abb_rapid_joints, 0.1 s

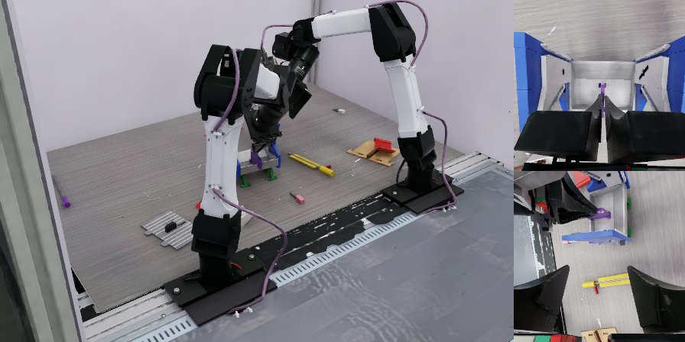R joints 14 111 95 -72 -51 -53, 314 -106 151, -18 76 -63, 88 -16 -44, 83. L joints -56 101 69 -25 -32 -38, 291 5 93, 70 -10 -71, -14 -99 0, 5. Camera -726 720 745, 71 -50 -50, -58 -82 0
T_ROB_R: MoveAbsJ [14.2,111.4,94.9,-71.9,-51.0,-53.3], vmax, fine, tool0;
T_ROB_R: g_MoveTo 83.1;
T_ROB_L: MoveAbsJ [-55.6,100.8,68.5,-24.8,-31.6,-38.0], vmax, fine, tool0;
T_ROB_L: g_MoveTo 4.6;

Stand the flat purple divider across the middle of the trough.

T_ROB_R: g_MoveTo 83.5;
T_ROB_L: MoveAbsJ [-55.8,101.1,68.3,-24.3,-32.0,-37.8], vmax, fine, tool0;
T_ROB_L: g_MoveTo 30.1;
